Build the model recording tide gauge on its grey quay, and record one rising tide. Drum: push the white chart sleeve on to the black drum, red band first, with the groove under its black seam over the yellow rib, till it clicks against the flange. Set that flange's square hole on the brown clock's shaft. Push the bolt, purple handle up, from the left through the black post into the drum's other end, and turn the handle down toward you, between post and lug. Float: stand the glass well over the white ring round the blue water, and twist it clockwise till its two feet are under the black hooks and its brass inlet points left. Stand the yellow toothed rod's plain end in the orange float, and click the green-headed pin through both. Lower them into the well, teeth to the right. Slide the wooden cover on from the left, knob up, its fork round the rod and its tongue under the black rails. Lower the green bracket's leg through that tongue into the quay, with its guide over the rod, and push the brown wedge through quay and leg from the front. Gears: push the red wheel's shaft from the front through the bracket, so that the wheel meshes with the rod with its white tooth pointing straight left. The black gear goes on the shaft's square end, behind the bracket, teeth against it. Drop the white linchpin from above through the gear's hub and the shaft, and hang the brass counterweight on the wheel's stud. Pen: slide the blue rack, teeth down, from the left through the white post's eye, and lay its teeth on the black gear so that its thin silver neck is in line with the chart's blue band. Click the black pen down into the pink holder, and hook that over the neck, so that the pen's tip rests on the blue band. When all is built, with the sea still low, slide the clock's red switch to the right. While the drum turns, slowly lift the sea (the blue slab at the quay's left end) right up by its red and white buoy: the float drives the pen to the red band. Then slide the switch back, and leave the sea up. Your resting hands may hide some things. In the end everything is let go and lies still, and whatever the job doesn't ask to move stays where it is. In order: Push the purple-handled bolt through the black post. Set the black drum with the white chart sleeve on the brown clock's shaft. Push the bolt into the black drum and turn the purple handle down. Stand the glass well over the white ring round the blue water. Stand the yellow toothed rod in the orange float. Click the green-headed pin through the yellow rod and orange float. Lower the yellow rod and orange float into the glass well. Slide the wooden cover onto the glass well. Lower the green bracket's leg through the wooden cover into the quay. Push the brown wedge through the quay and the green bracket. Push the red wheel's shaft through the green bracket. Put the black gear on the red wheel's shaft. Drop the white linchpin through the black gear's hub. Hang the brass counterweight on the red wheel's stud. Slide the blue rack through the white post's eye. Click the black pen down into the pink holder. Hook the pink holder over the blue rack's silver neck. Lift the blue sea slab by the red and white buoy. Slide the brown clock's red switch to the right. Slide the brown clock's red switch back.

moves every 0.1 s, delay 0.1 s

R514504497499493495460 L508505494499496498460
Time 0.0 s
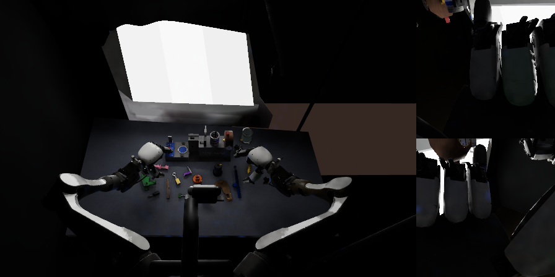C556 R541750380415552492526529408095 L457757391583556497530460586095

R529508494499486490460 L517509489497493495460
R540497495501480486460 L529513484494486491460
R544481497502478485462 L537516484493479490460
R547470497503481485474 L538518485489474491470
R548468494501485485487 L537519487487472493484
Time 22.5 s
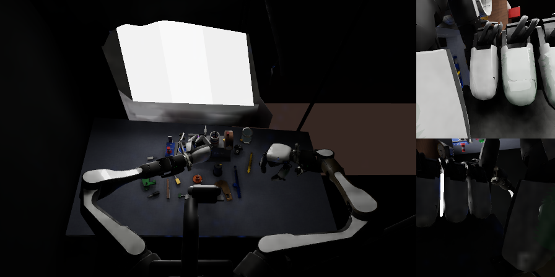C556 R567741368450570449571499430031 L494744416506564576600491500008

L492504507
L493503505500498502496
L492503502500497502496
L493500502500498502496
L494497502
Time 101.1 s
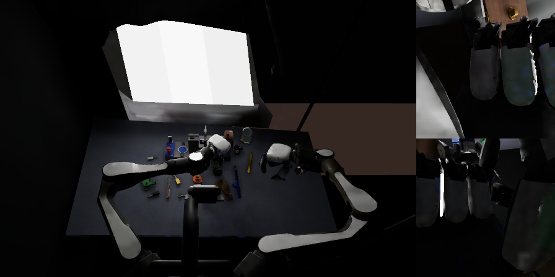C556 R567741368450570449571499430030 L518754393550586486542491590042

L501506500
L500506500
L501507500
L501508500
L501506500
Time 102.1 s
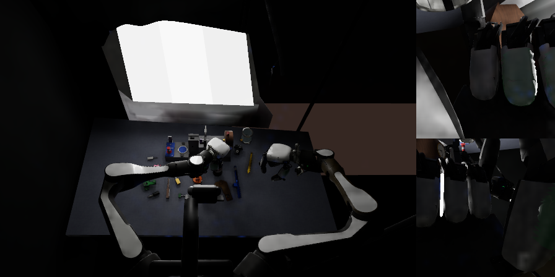C556 R567741368450570449571499430030 L518761393550586486542491590042

L501507500
L500508500
L501506500
L501506500
L501507500
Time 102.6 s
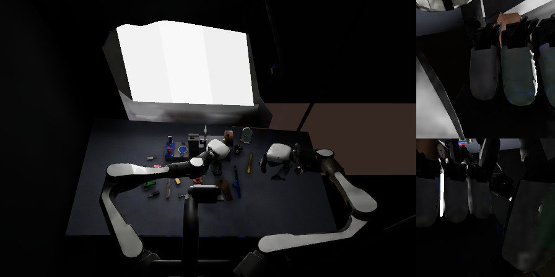C556 R567741368450570449571499430030 L518764393550586486542491590042

L501508500
L501506500
L501505500
L501506500
L501508500
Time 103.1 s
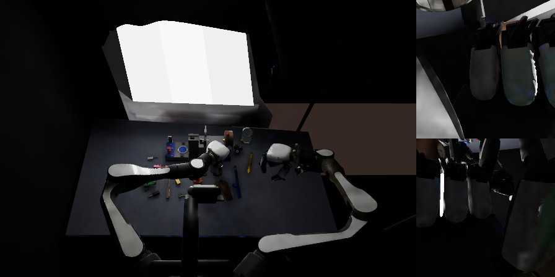C556 R567741368450570449571499430030 L518767393550586486542491590042

L501507500
L500508499
L499508499
L499506499
L500503499
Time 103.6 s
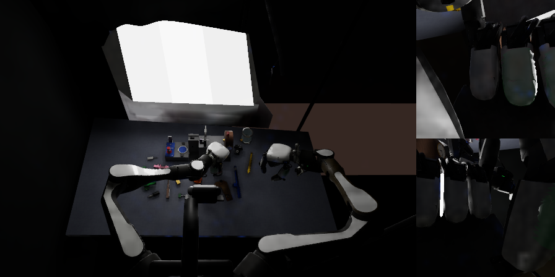C556 R567741368450570449571499430030 L518769393550585486542490590042

L500504499
L500504499
L499503499
L499503498
L499503498
L499503498
L498500500
L497497501
L497495501
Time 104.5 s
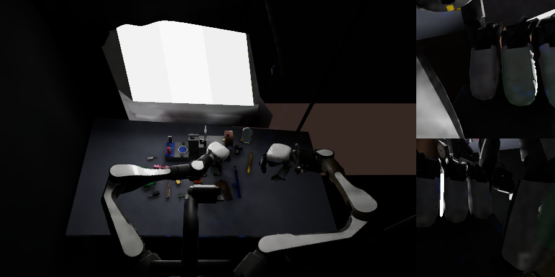C556 R567741368450570449571499430030 L518769393550586486542490590042

L497495501500499500490
L499492501
L500490501
L502493500
L504497500
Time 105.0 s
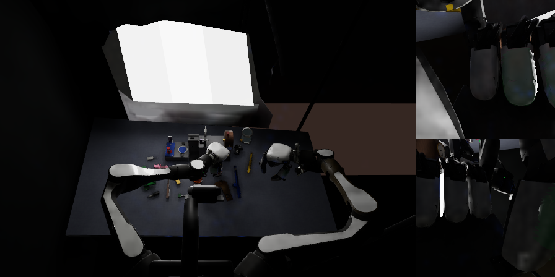C556 R567741368450570449571499430030 L517768393549586485542492590042

L505500499500501499490
L503500500
L501500501
L501502501
L500504500
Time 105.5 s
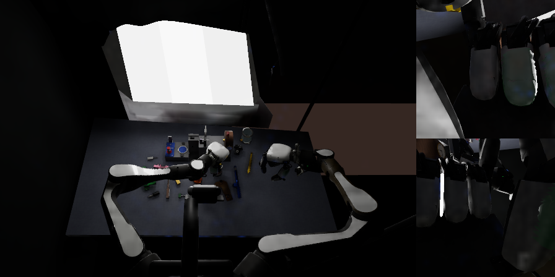C556 R567741368450570449571499430030 L518769393549586485542491590042

L499504499
L499503499
L499503499
L499503498
L499503499
L499503499
L499503499
L499503498
L498501499
L497498501
L496496501500499501490
